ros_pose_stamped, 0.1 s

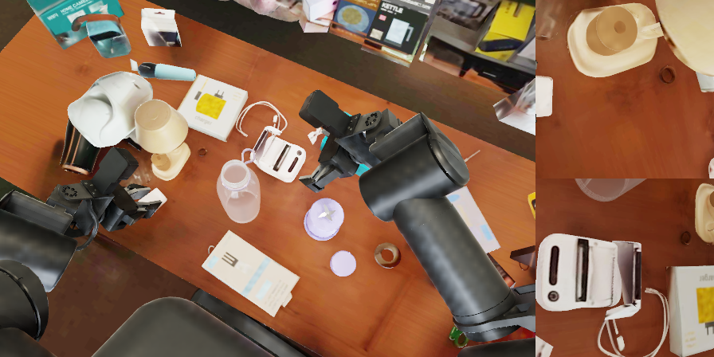R 463 91 96, -6 53 -85, 99 11 0, 107. L 227 347 29, 53 -14 -84, -25 -97 0, 33. Camera 169 12 763, 30 18 -94, 53 -85 0
right_pose: {position: {x: 0.4635, y: 0.0910, z: 0.0959}, orientation: {x: -0.641, y: -0.717, z: -0.183, w: 0.206}}
right_gripper: {position: 0.1066}
left_pose: {position: {x: 0.2266, y: 0.3466, z: 0.0286}, orientation: {x: 0.951, y: -0.123, z: 0.281, w: 0.035}}
left_gripper: {position: 0.0333}

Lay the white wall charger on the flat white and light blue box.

right_pose: {position: {x: 0.4636, y: 0.0908, z: 0.0958}, orientation: {x: -0.640, y: -0.717, z: -0.183, w: 0.207}}
left_pose: {position: {x: 0.2265, y: 0.3476, z: 0.0379}, orientation: {x: 0.952, y: -0.122, z: 0.280, w: 0.036}}
left_gripper: {position: 0.0000}
